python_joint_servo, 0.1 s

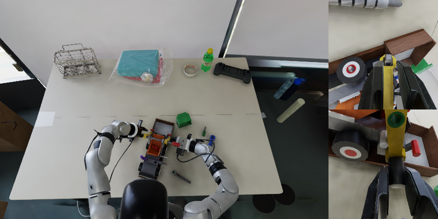R joints -38 -54 48 19 29 -12 36, 343 -97 39, 44 76 -48, 89 -29 35, 18. L joints -100 33 -142 45 108 32 39, 381 37 56, 18 -57 -80, 88 -28 39, 17. Camera -5 -37 995, 48 -2 -88, -3 -100 1
right.servo_j([-0.669, -0.950, 0.830, 0.337, 0.503, -0.207, 0.633])
right.gripper.move(0.018)
left.servo_j([-1.747, 0.572, -2.477, 0.791, 1.879, 0.557, 0.673])
left.gripper.move(0.017)

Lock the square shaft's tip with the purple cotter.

right.gripper.move(0.000)
left.servo_j([-1.905, 0.714, -2.521, 0.531, 1.878, 0.490, 0.643])
left.gripper.move(0.018)
